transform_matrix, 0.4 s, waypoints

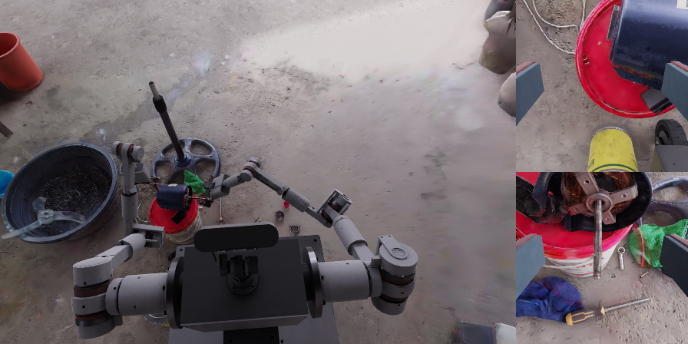R 465 200 345, 17 67 -72, 98 -19 5, 78. L 473 415 400, 2 2 -100, 2 -100 -2, 78. Camera -132 -42 1502, 51 -1 -86, -6 -100 -2
right matrix: 0.108 0.980 0.165 0.465 0.718 -0.192 0.669 0.200 0.688 0.046 -0.724 0.345; gripper: 0.078
left matrix: 1.000 0.022 0.023 0.473 0.021 -1.000 0.023 0.415 0.023 -0.023 -0.999 0.400; gripper: 0.078

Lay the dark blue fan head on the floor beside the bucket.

right matrix: 0.108 0.980 0.166 0.465 0.717 -0.192 0.670 0.200 0.688 0.047 -0.724 0.345
left matrix: 0.945 -0.198 0.261 0.548 -0.165 -0.976 -0.141 0.364 0.283 0.090 -0.955 0.384
